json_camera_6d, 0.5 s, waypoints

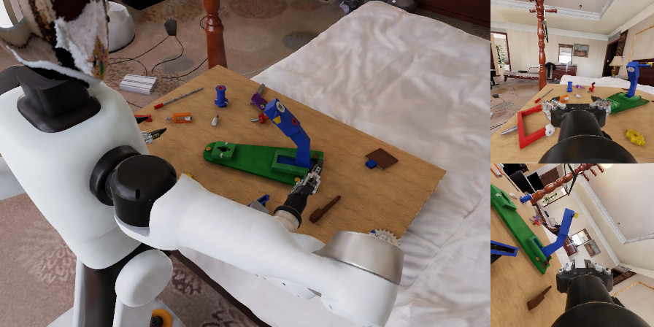R 189 6 1052, 49 -66 57, 37 -44 -82, 31. L -282 -130 1286, 71 -39 59, 70 42 -57, 101. Camera 1003, 0 -72 -70
{"right": {"position": [0.189, 0.006, 1.052], "rotation": [-0.794, -0.607, -0.027, 0.365, -0.440, -0.820], "gripper": 0.031}, "left": {"position": [-0.282, -0.130, 1.286], "rotation": [0.026, -0.817, -0.576, 0.705, 0.424, -0.569], "gripper": 0.101}}

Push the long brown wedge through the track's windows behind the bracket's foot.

{"right": {"position": [0.175, 0.037, 1.039], "rotation": [-0.318, -0.930, -0.186, 0.673, -0.083, -0.735], "gripper": 0.031}, "left": {"position": [-0.282, -0.130, 1.286], "rotation": [0.026, -0.817, -0.576, 0.705, 0.424, -0.569], "gripper": 0.101}}
